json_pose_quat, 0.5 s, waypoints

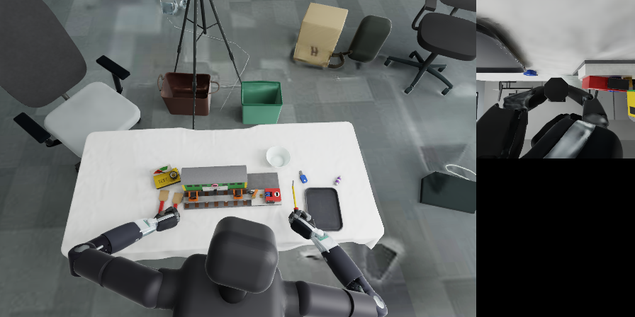R 335 -258 56, 88 11 -47, -12 99 0, 19, tips 17 20 127, 21 70 146, 6 39 86, -11 34 83, -29 33 81. L 315 281 17, 80 -10 -59, -13 -99 0, 12, tips -34 16 128, -32 62 143, -11 34 85, 6 36 82, 22 39 80. Camera -10 -12 1197, 46 2 -89, 7 -100 2
{"right": {"position": [0.335, -0.258, 0.056], "rotation": [0.513, -0.053, 0.856, 0.031], "gripper": 0.019, "thumb": [0.017, 0.020, 0.127], "index": [0.021, 0.070, 0.146], "middle": [0.006, 0.039, 0.086], "ring": [-0.011, 0.034, 0.083], "little": [-0.029, 0.033, 0.081]}, "left": {"position": [0.315, 0.281, 0.017], "rotation": [0.028, 0.889, -0.056, 0.454], "gripper": 0.012, "thumb": [-0.034, 0.016, 0.128], "index": [-0.032, 0.062, 0.143], "middle": [-0.011, 0.034, 0.085], "ring": [0.006, 0.036, 0.082], "little": [0.022, 0.039, 0.080]}}

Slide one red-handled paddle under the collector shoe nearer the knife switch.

{"right": {"rotation": [0.513, -0.052, 0.856, 0.031], "gripper": 0.000, "index": [0.021, 0.071, 0.146]}, "left": {"position": [0.303, 0.279, 0.049], "gripper": 0.000}}
